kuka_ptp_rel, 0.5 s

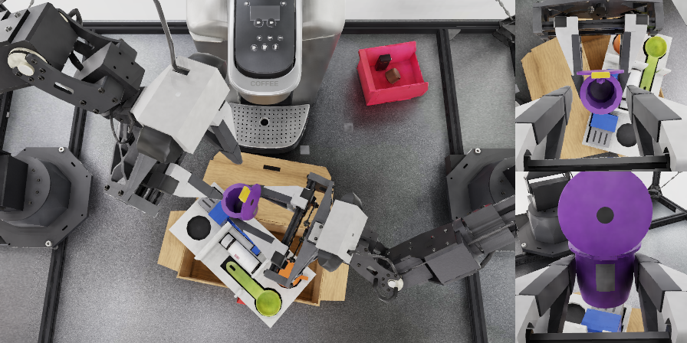R joints 27 5 29 71 -56 -53, -60 32 271, 42 90 -10, 91 -42 0, 41. L joints 3 -10 -6 -20 72 27, -51 47 395, -28 -58 -77, -91 42 1, 39. Camera -165 1 815, 27 2 -96, 1 -100 -2

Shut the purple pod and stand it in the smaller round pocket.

R: PTP_REL {A1 0.01, A2 0.02, A3 -0.03, A4 0.03, A5 -0.03, A6 -0.18}
R: GRIP(29.9)
L: PTP_REL {A1 -3.95, A2 7.91, A3 -9.74, A4 7.77, A5 11.01, A6 -5.46}
L: GRIP(40.1)
